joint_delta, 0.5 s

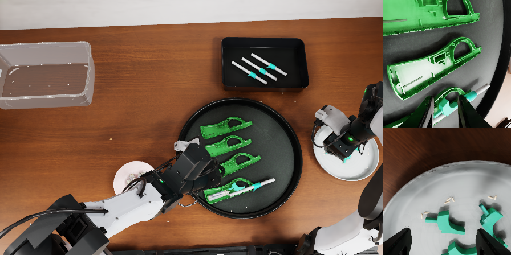R joints -26 103 63 -47 -3 -67, 292 -382 49, 9 3 -100, 65 -76 3, 55. L joints -48 89 34 8 10 -66, 221 -48 68, 30 -63 -72, 12 -73 68, 22. Camera 21 28 897, 37 -1 -93, -4 -100 0

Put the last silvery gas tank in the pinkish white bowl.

R550210327511328308501 L470467498440484896501
